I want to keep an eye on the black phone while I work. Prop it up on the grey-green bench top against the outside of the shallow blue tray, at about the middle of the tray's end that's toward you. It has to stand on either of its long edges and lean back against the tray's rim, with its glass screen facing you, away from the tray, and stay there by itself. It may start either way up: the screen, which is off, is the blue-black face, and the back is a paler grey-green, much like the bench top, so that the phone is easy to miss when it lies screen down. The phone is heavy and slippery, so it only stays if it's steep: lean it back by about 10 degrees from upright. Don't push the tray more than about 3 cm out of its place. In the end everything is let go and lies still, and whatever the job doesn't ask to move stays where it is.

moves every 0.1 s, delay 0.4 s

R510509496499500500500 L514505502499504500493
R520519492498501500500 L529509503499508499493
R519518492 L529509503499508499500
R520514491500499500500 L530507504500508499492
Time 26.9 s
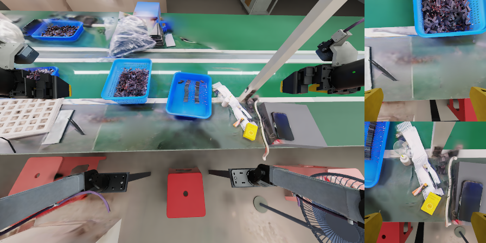C565 R592563312497588547600501503093 L397565307500589545600500500093

R520511491502496500500 L531505505501509499492
R525517488501497500500 L538508506501512499500
R517512491502496500500 L529505505501508499500
R516512493502495500500 L527505506501508498493
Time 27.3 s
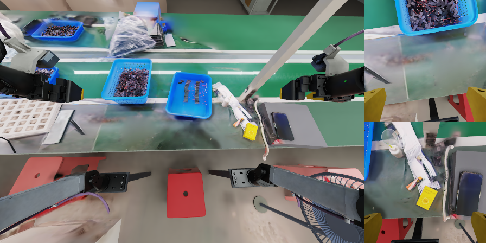C565 R599571310499592540600501499093 L406569307506591541599498488083

R519512492502495500500 L529506507501509498493
R526518489500497500500 L535510508500512498500
R517512492501497500500 L528509507499509498500
R517514494500496500500 L527509507499510497492
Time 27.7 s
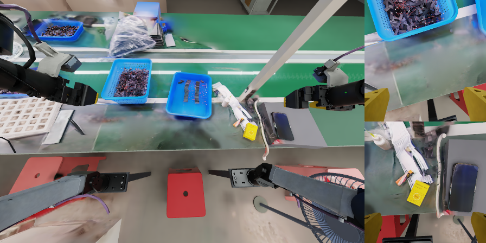C565 R606577306499593536600502498093 L417571308512591539597498476078

R520518494499496501500 L530508507499512496492
R527525490497498501500 L538510507499515496500
R519520494497497501500 L532508506498513496500
R518522495497496501500 L531508505499514496493
